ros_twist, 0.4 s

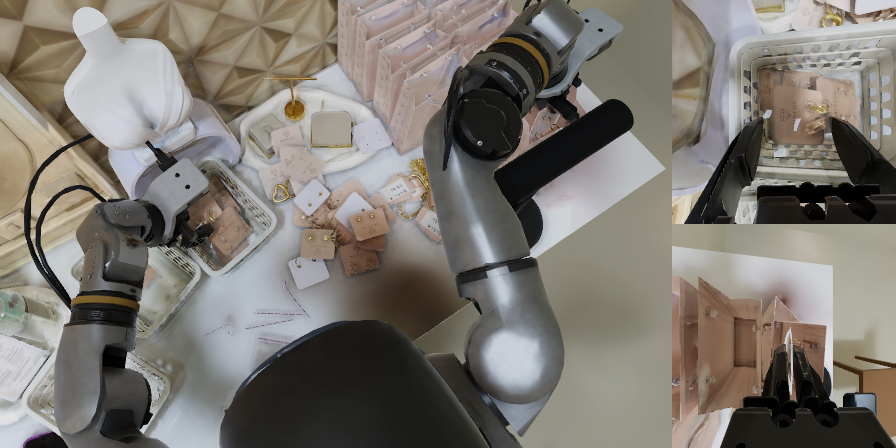R 219 -444 150, -16 -45 -88, -98 -1 18, 5. L 384 33 59, 22 -49 -85, -97 -20 -14, 59. Camera 49 6 743, 29 -18 -94, -54 -84 0

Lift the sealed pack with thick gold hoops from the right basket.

right_twist: {linear: {x: -0.002, y: -0.001, z: -0.001}, angular: {x: 0.01, y: -0.01, z: 0.00}}
right_gripper: {position: 0.020}
left_twist: {linear: {x: 0.000, y: -0.001, z: 0.000}, angular: {x: 0.01, y: -0.01, z: -0.01}}
left_gripper: {position: 0.055}
